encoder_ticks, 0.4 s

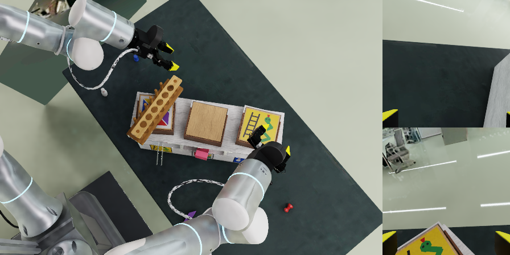R joints 64 -53 -77 120 -56 116 65, 767 -198 302, 81 28 -52, 15 -95 -27, 85. L joints 18 -25 -6 116 15 85 24, 692 261 189, 55 -51 -66, -33 -86 40, 85. Camera 362 -313 1533, 17 23 -96, 81 -59 0
2780,1442,1177,3417,1415,3369,2785,85,2254,1761,1982,3365,2215,3018,2325,85

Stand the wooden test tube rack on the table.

2884,1583,1347,3470,1560,3104,2661,85,2254,1761,1982,3365,2215,3018,2325,85
